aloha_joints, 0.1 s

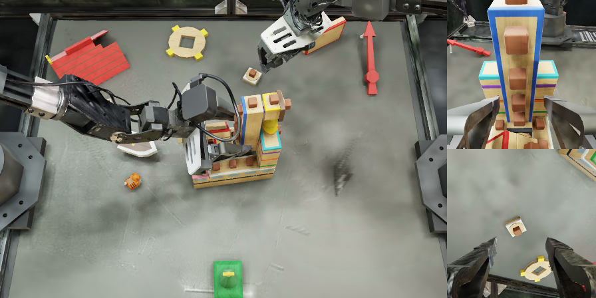R joints -34 10 15 8 50 16, 223 -88 110, 4 30 -95, -60 77 22, 53. L joints 4 6 42 -7 -24 7, 54 -22 141, 12 -91 -39, -99 -13 0, 50. Camera -267 12 839, 38 0 -92, 1 -100 0
[0.066, 0.096, 0.727, -0.117, -0.412, 0.123, 0.92, -0.600, 0.168, 0.255, 0.137, 0.870, 0.275, 0.97]

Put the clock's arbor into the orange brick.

[0.070, 0.081, 0.711, -0.121, -0.372, 0.133, 0.92, -0.588, 0.206, 0.210, 0.077, 0.867, 0.190, 0.99]
